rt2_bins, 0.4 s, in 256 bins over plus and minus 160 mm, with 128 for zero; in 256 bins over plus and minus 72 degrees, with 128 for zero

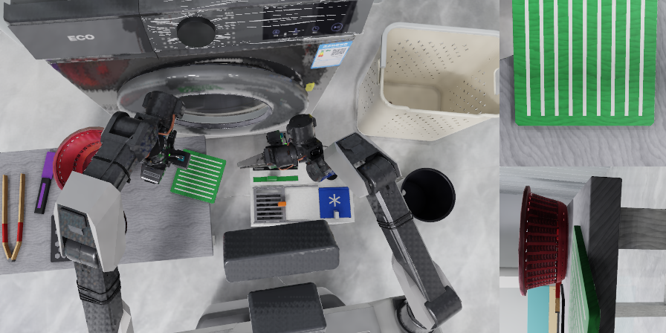R 370 20 411, -7 99 -14, 4 -14 -99, 31. L 388 203 539, 4 9 -100, -91 41 0, 80. Camera 196 25 1400, 17 -2 -99, -14 -99 0

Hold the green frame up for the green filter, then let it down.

0 125 137 128 130 129 130 162 129 130 155 120 131 127 24
